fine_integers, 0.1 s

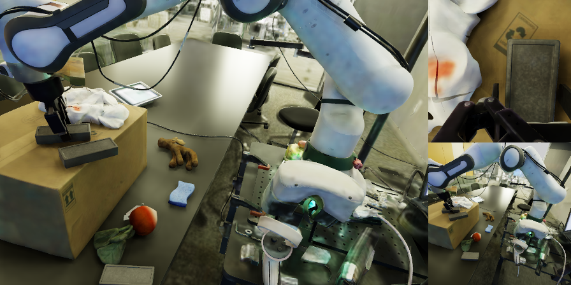R 694 168 282, -11 -18 -98, -65 76 -7, 67. Camera 190 656 678, 16 -84 -52, -95 -27 15
69428,16810,28233,10194,-27853,1989,6738

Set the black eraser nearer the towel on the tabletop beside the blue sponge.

69721,17003,27560,9888,-28224,1868,6738
